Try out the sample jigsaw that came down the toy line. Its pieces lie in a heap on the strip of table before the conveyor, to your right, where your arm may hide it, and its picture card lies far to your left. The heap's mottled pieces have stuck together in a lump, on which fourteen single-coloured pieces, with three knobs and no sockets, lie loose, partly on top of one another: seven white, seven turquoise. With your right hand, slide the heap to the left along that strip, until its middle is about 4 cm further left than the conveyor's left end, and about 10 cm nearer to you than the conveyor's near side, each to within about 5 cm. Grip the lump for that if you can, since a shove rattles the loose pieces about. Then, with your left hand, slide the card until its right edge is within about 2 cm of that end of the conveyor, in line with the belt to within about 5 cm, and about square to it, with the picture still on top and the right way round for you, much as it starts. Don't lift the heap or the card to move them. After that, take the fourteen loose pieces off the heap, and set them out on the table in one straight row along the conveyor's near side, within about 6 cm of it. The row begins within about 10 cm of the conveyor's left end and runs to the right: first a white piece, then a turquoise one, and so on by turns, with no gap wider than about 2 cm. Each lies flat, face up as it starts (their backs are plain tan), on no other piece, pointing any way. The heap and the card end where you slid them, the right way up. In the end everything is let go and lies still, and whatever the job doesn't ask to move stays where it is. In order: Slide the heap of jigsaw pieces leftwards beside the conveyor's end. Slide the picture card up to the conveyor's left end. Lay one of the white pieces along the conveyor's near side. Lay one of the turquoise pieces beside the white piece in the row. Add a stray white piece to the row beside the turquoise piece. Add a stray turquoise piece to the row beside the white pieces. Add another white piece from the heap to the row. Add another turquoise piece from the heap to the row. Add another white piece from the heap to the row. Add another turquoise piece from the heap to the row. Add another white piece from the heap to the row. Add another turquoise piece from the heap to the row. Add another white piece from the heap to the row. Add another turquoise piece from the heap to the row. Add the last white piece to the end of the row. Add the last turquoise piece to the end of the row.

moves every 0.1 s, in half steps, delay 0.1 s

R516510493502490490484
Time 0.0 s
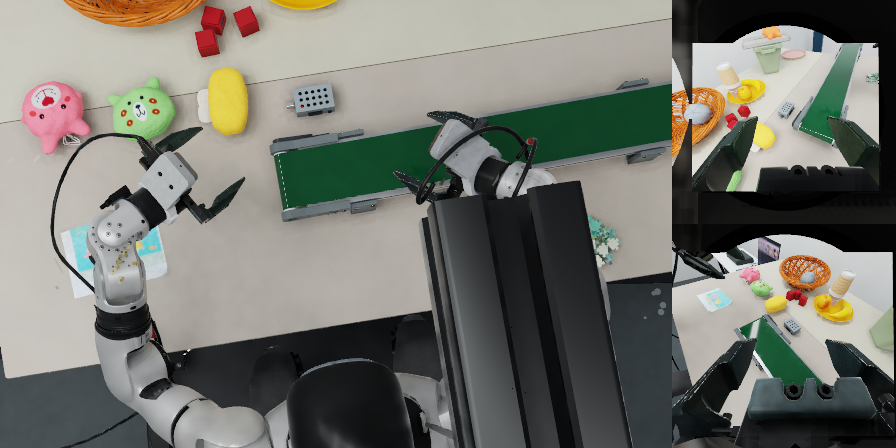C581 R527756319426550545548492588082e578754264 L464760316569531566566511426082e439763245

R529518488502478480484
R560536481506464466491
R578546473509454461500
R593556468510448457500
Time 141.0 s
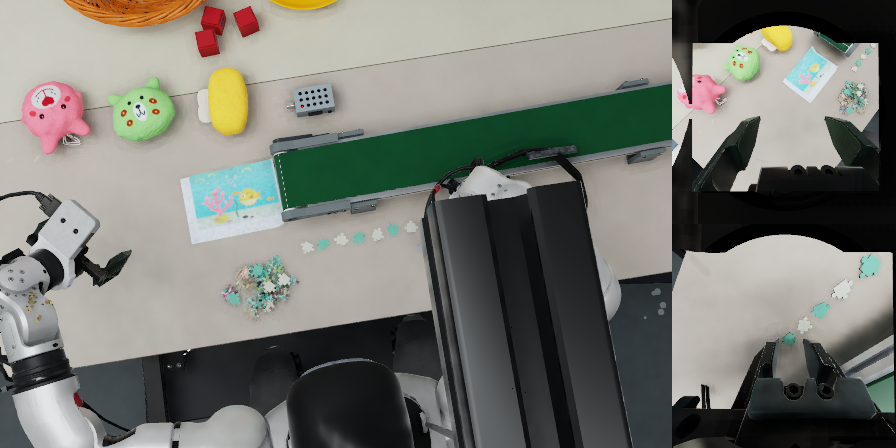C581 R546802302500600502418499557029e573737272 L426770292541576551578500437076e429736227

R370488450518460500500
R355494444518460500500
R356494447520462501500
R360494448520464501500
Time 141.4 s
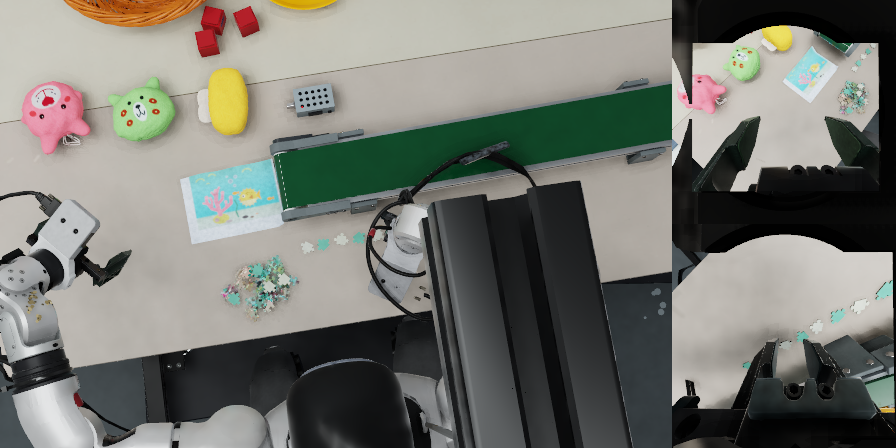C581 R523801292498599511406494534029e565738277 L426770292541576551578500437076e429736227

R362494448522466501500
R366496449520466501500e367532525
R367496451520468501500e361522505
R379496462522468501500
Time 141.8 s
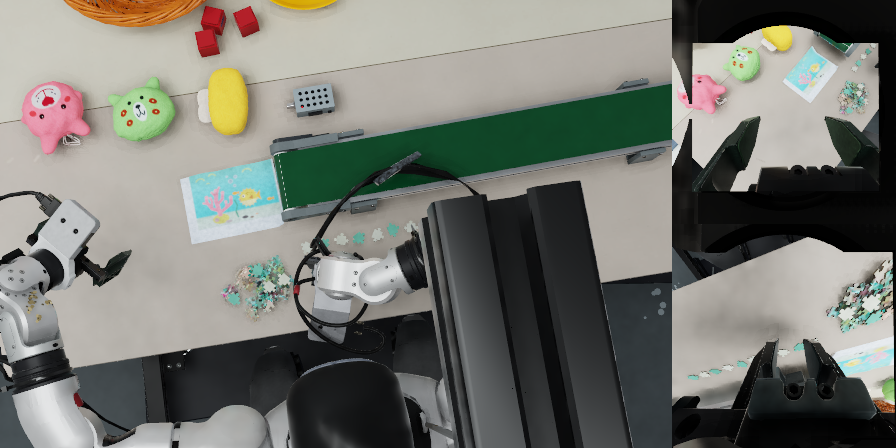C581 R497801280494598521401492509029e544743284 L426770292541576551578500437076e429736227

R394494472522468503500
R426502481518474502500
R447506488514478501500
R473504494508486500500
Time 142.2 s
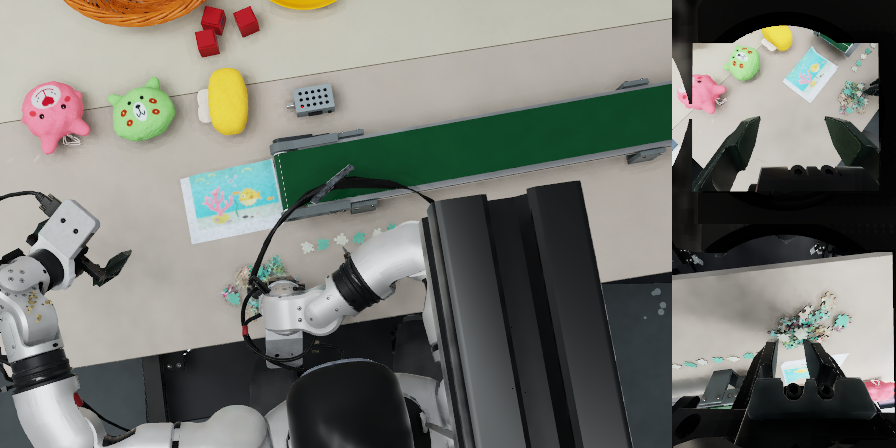C581 R480801274488595529401491490029e526745281 L426770292541576551578500437076e429736227

R486498499504492501500
R494496499
R495496497
R494496499
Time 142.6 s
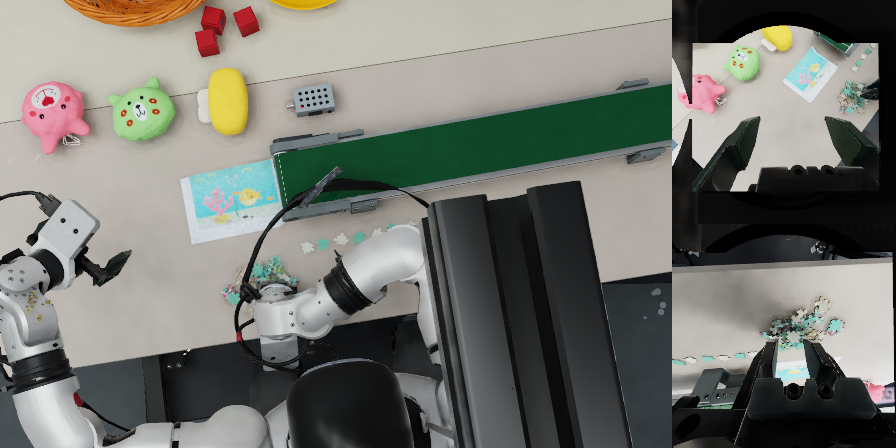C581 R478801274488594531401492486029e524745280 L426770292541576551578500437076e429736227

R494496499
R494496499
R497498497
R497498497
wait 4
R498504500500500502495
R498506502500502502495
R499512504500502500495
